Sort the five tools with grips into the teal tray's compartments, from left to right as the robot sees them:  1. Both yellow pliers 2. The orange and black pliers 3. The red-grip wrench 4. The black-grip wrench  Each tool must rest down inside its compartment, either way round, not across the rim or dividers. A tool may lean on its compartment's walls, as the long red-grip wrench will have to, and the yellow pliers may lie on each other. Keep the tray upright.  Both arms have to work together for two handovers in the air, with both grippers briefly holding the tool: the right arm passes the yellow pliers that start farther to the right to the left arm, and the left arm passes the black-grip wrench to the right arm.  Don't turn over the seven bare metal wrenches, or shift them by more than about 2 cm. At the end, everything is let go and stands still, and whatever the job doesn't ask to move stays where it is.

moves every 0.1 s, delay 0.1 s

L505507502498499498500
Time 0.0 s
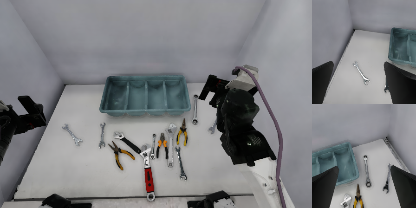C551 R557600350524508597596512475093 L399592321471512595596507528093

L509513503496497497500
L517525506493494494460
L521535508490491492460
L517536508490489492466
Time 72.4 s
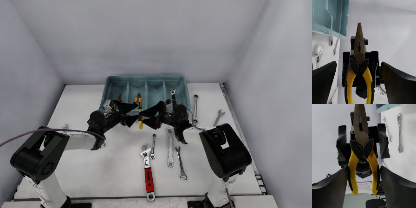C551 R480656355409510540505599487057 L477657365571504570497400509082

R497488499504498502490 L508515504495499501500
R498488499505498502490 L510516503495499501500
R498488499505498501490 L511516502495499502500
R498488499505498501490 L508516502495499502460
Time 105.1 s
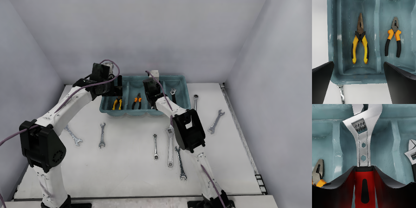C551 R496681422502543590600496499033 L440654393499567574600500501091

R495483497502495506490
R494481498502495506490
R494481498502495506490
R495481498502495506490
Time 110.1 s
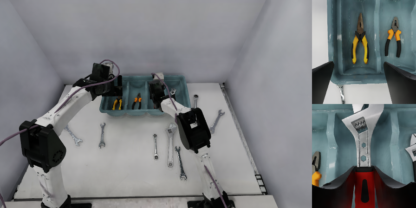C551 R499684419494546589600503505033 L440654393499567574600500501091

R499506496
R499506496
R499506496
R499506497
R499505497
R499505497
R499505497
R500505497
R500505497
R500505497
R500505497
R500505496
R500505494
R500506493
R500500495
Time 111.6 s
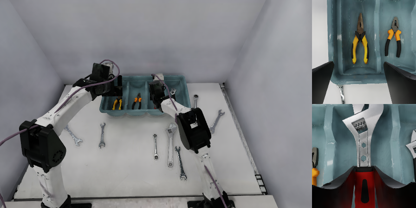C551 R499686418494548587600502506033 L440654393499567574600500501091

R500498497
R500498497
R500498498
R500498498
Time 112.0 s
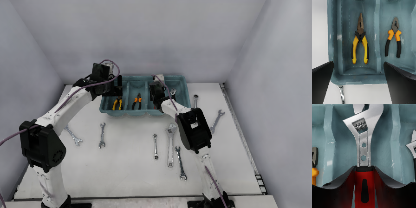C551 R500686418494548588600502506033 L440654393499567574600500501091

R500498498500501500514
R500498498500501500513
R500498498500501500513
R500498499
R499497500
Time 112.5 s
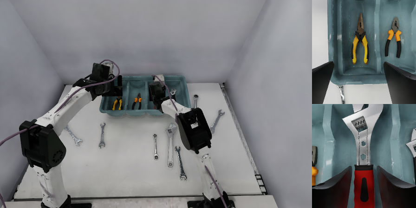C551 R500686417494548587600502506045 L440654393499567574600500501091

R499497500
R499497500
R499489498
R499480495
R499463490
R499449486
R497443478502501499500
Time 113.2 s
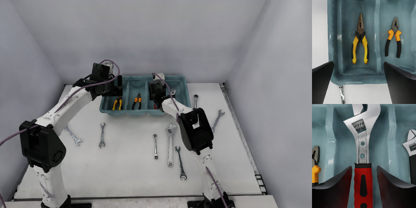C551 R500681416494549587600502506045 L440654393499567574600500501092

R496445472502502498500
R497459470501502497540
R498474472499503496540
R501494482498503496537
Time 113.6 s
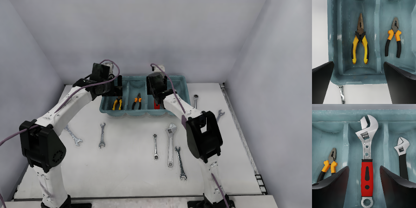C551 R498660409492544589600503507069 L440654393499567574600500501092

R504507491497504496510
R504513497497504497506
R503513499498503497500
R502510500499503498500
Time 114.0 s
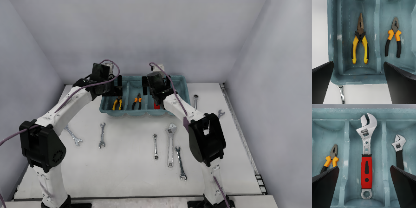C551 R499658405494545589600501507092 L440654393499567574600500501092

R501509501499503498500
R501508501500503499500
R501508501
R500507501
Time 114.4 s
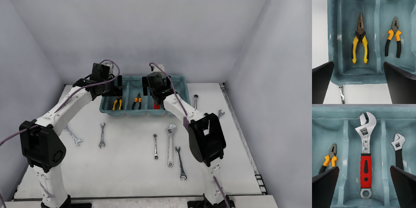C551 R499659405494546589600500506092 L440654393499567574600500501092

R500506502
R500504502
R500504503
R500504503
R500504503
R500504503
R500504503
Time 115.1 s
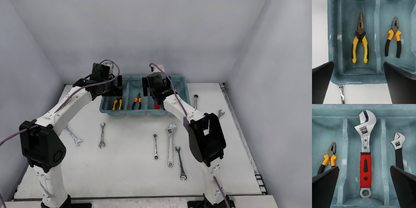C551 R499660405495547588600500506092 L440654393499567574600500501092

R499504502
R498504502
R497504502
R498505502
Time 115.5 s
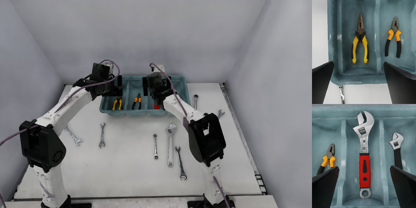C551 R500659405497546589600500504092 L440654393499567574600500501092

R498505502
R498505502
R498505502
R498505502
R498505502
R498505501
R498506501
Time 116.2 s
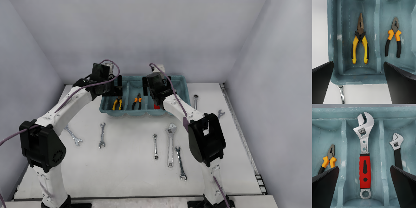C551 R500659405497545589600500504092 L440654393499567574600500501092

R499506501
R499506501
R500507501
R499507501
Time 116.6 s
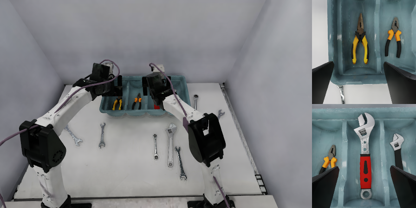C551 R499659405497545589600500504092 L440654393499567574600500501092

R500507501
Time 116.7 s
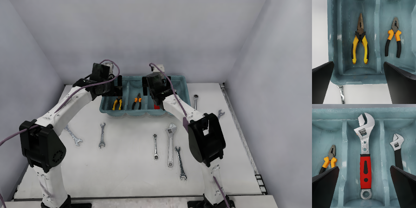C551 R499659405497545589600500504092 L440654393499567574600500501092

done
